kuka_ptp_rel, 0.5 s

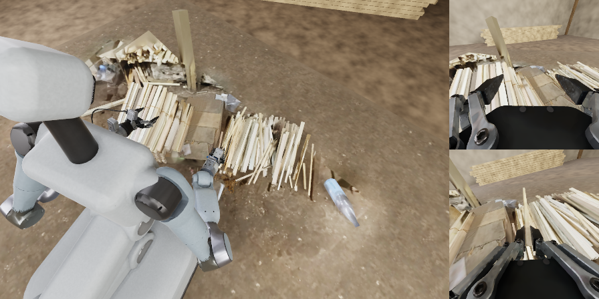R joints -72 63 -5 94 35 4 29, 486 -159 192, 91 5 -40, 0 -99 -12, 12. L joints 102 -73 -34 -128 -13 12 0, 422 222 396, 96 -13 -25, -14 -99 -2, 101. Camera -112 -439 1290, 46 21 -86, 41 -91 0

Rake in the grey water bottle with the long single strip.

R: PTP_REL {A1 -2.53, A2 -2.41, A3 7.62, A4 5.64, A5 7.22, A6 -5.83, A7 3.60}
R: GRIP(0.0)
